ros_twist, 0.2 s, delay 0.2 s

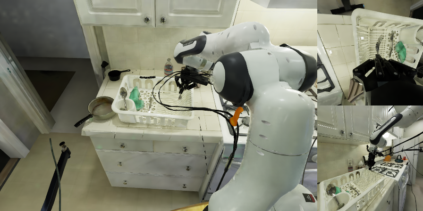R 658 0 161, 6 27 -96, 29 92 28, 7. Camera -88 273 837, 69 -14 -71, -19 -98 0

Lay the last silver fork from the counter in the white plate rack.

twist: {linear: {x: 0.042, y: 0.205, z: -0.122}, angular: {x: -0.05, y: 0.01, z: -0.02}}
gripper: {position: 0.000}
